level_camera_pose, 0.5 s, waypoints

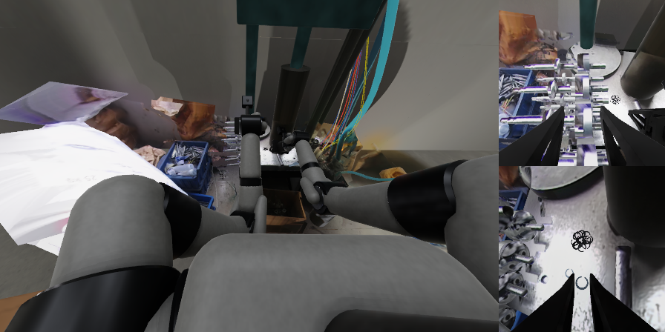R 148 520 634, -38 71 59, 93 31 22, 17. L -2 335 575, -2 50 86, 100 0 3, 40. Base. Camera 569, 2 72 69, 100 -3 0
R537630409462571559593531522017 L500584394498550586600500503040 B500500500

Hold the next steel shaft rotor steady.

R537618404433547557564576513013 L500584394498550586600500503042
